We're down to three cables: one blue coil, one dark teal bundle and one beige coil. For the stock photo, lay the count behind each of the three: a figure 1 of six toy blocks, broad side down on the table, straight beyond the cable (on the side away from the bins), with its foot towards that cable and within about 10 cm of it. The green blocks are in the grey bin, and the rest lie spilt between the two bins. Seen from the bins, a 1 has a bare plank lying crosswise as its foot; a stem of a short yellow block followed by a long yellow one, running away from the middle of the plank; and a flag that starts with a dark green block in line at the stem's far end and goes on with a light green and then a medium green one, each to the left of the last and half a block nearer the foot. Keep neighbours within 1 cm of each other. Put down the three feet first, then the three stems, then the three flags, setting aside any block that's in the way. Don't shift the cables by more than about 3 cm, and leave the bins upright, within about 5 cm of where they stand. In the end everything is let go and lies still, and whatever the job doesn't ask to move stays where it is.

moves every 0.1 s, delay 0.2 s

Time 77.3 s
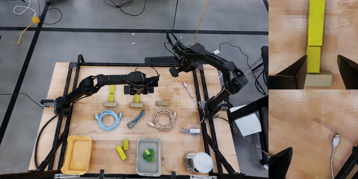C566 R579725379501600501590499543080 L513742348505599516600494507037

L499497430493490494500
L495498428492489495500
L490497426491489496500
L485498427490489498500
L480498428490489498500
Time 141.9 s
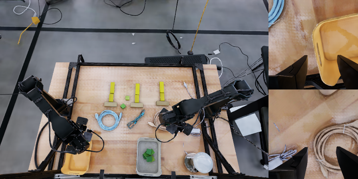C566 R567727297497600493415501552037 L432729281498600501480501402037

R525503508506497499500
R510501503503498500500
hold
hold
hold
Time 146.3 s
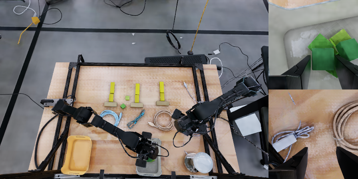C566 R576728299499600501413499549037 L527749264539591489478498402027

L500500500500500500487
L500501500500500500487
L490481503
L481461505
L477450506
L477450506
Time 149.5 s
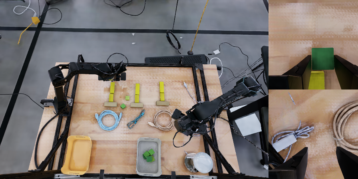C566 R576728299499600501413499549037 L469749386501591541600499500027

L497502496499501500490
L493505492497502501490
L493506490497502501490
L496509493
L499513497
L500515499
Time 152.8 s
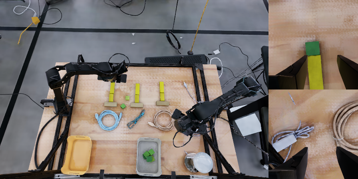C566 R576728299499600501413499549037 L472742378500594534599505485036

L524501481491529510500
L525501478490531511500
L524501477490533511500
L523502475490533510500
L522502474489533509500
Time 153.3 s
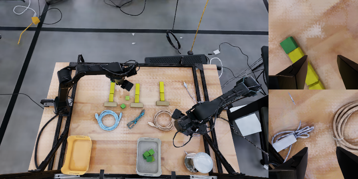C566 R576728299499600501413499549037 L484743368496598519577515438036

L520502474489531508500
L517502474489530507500
L513502476491527506500
L511501479492523505500
L508501483493519504500
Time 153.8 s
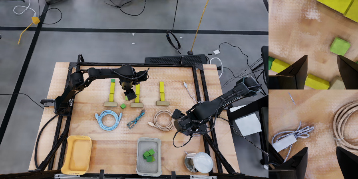C566 R576728299499600501413499549037 L492744355489599504533507406036

L505501486494515503500
L504500492496509501500
L502500496498504500500
hold
hold
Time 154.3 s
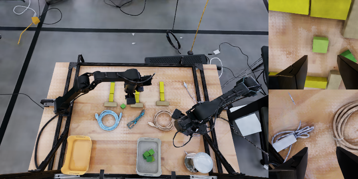C566 R576728299499600501413499549037 L495744349485599498512500401036

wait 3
L500506500500502500500
L500512501500504500500
L499515500501506500500
L498516500500506501500
L499511501500504501500
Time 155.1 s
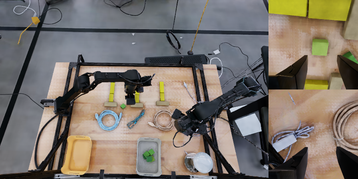C566 R576728299499600501413499549037 L494748350485599498507499400036

L500510500
L498513500
L498514500
L498512500
L499509500
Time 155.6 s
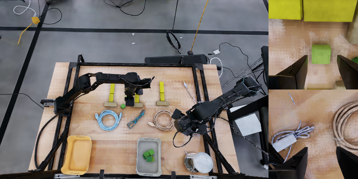C566 R576728299499600501413499549037 L494754349484599499503499400036

L499508500
L499504500500501500477
L499502500500501500477
L500500500500500500485
L501500500500500500487
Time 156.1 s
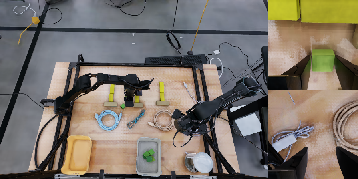C566 R576728299499600501413499549037 L493757349485599499503499400027

L500500500500500500487
L500500500500500500487
L499480500
L499460500
L500468500
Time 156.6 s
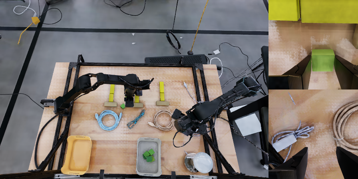C566 R576728299499600501413499549037 L493756349485599499503499400027

L501489500
hold
hold
hold
hold
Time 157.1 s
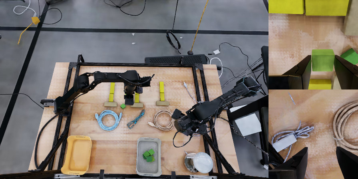C566 R576728299499600501413499549037 L493747350485599499503499400027

L497500505
L487500519
L473500534501501500490
L459502545
L450503548
L445504543500501501490
L446503535
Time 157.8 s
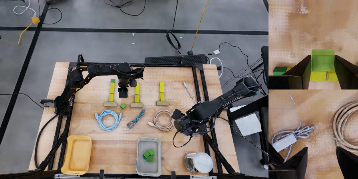C566 R576728299499600501413499549037 L479747366485599499503500400027

L454504524
L471503513500501500490
L488501505
L498500501
hold
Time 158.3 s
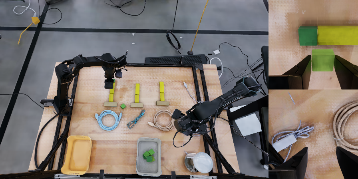C566 R576728299499600501413499549037 L461749377485599499501499400027

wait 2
L496503503500501500490
L492506506500502500490
L491507506
L495509503
L500512500
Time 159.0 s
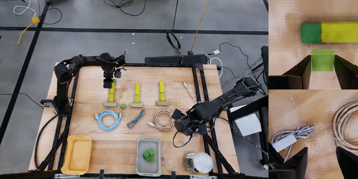C566 R576728299499600501413499549037 L458751379485599499499499400027

L501515500
L500510499
L500506499
L501505499
L500506500
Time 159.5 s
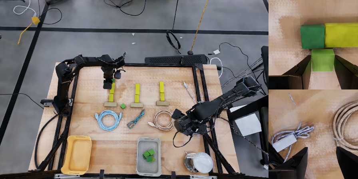C566 R576728299499600501413499549037 L459755379485599499499499400027

L500504500
L500502499500501501514
L500500500500501500510
L500500500500500500508
hold
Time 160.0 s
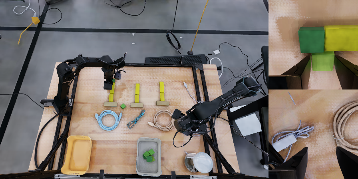C566 R576728299499600501413499549037 L459757379485599500499499400036

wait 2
L499485500
L499471500
L503462495
L507462490
L506477492
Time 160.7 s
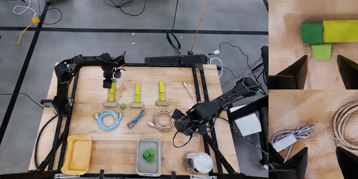C566 R576728299499600501413499549037 L459746378485599500498499400036

L502491497
hold
hold
hold
L508501493499505498500
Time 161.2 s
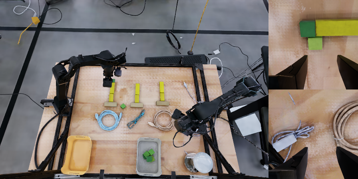C566 R576728299499600501413499549037 L460741377485599500499500400037

L526504473498517494500
L547505447496533489500
L556506425494543486500
L551505415493545485500
L537503421493540487500
L521501446495527492500
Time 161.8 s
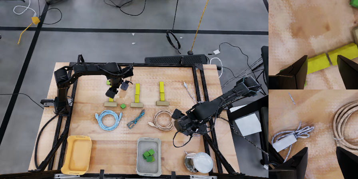C566 R576728299499600501413499549037 L482744345504600494441497419037

L508500477498511497500
L502500496
hold
hold
hold
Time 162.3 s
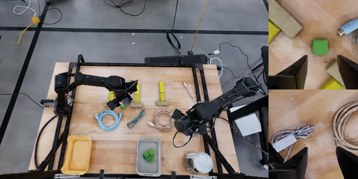C566 R576728299499600501413499549037 L486744336507599490429498430037

hold
L500506500
L500512499
L500516499
L500515499
L501511499
L501512498
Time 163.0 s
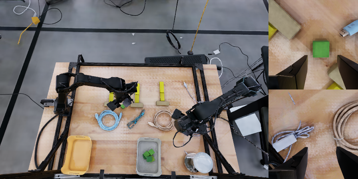C566 R576728299499600501413499549037 L486750336508599490428498430037

L501513499
L500509499
L500508499
L500509499
L500509499
